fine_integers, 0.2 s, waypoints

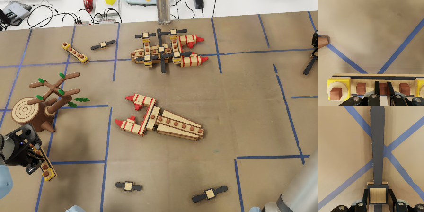R 749 -677 25, 0 0 -100, -64 -77 0, 30. L 314 456 77, 1 -1 -100, -78 -62 0, 13. Camera 181 -18 786, 41 5 -91, -2 -100 -7
74870,-67689,2502,29535,-10690,-40,3035,31372,45578,7677,28245,-13676,126,1343

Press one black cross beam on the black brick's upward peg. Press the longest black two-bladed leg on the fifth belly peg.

74892,-67661,2568,29539,-10690,-18,6,35379,34990,8290,26032,-17498,115,0
